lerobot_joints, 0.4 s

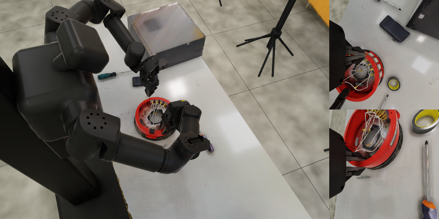R joints -62 -25 96 -77 -159 40 -68, 302 -50 67, -34 6 -94, 5 -100 -8, 18. L joints -70 54 -106 -120 155 -12 69, 308 158 118, -6 -2 -100, 48 -88 -1, 2. Camera 81 -566 1189, 21 48 -85, 92 -39 0
{"right_j1.pos": -61.5, "right_j2.pos": -25.0, "right_j3.pos": 96.2, "right_j4.pos": -76.6, "right_j5.pos": -159.0, "right_j6.pos": 39.5, "right_j7.pos": -68.1, "right_grip.pos": 17, "left_j1.pos": -69.6, "left_j2.pos": 54.0, "left_j3.pos": -105.8, "left_j4.pos": -120.1, "left_j5.pos": 154.6, "left_j6.pos": -11.7, "left_j7.pos": 68.9, "left_grip.pos": 2}

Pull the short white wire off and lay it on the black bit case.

{"right_j1.pos": -61.4, "right_j2.pos": -24.8, "right_j3.pos": 96.2, "right_j4.pos": -76.5, "right_j5.pos": -159.0, "right_j6.pos": 39.5, "right_j7.pos": -67.9, "right_grip.pos": 0, "left_j1.pos": -77.2, "left_j2.pos": 58.1, "left_j3.pos": -111.6, "left_j4.pos": -100.6, "left_j5.pos": 141.2, "left_j6.pos": 31.9, "left_j7.pos": 55.2, "left_grip.pos": 0}
